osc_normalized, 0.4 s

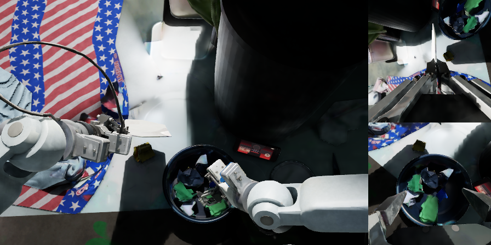R 331 -60 199, 39 35 -85, 66 -75 0, 101. L 406 150 399, 37 -38 -85, -86 22 -47, 2. Camera 99 22 1188, 39 -1 -92, -4 -100 0

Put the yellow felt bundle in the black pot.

[0.084, 0.154, -0.071, 0.014, -0.015, -0.012, -0.99, 0.118, 0.082, -0.075, -0.016, -0.086, -0.002, 1.00]
